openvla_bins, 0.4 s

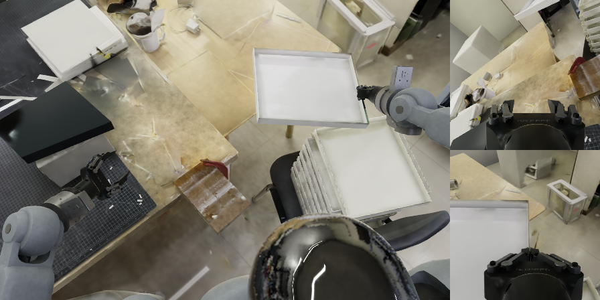R 405 -189 1128, -7 -32 94, 100 4 9, 2. L -270 33 965, 34 -44 83, 49 84 25, 62. Camera 1115, 0 -48 -88

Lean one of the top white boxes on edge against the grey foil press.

106 115 127 129 128 126 0 162 112 129 138 127 144 154
